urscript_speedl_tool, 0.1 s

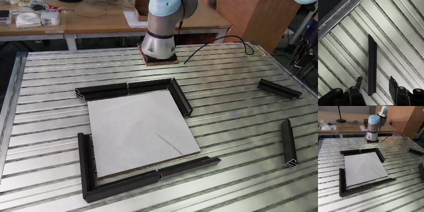R 556 366 613, 0 100 0, -41 0 -91, 48. Camera 494, 9 72 69, 99 -13 0

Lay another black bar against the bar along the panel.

speedl(in_tool([0.000, 0.000, 0.000, 0.00, 0.00, 0.00]), a=5)
rq_move(115)
